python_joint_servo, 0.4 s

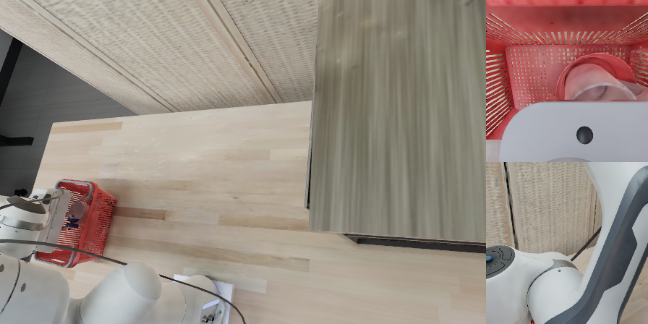R joints 48 19 21 -136 -15 153 39, 174 475 99, 0 -1 -100, 100 -5 0, 5. Camera 151 -500 869, 27 42 -87, 13 -91 -40
arm.servo_j([0.830, 0.334, 0.362, -2.375, -0.264, 2.676, 0.680])
arm.gripper.move(0.005)

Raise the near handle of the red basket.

arm.servo_j([0.827, 0.338, 0.361, -2.383, -0.260, 2.700, 0.674])
arm.gripper.move(0.030)
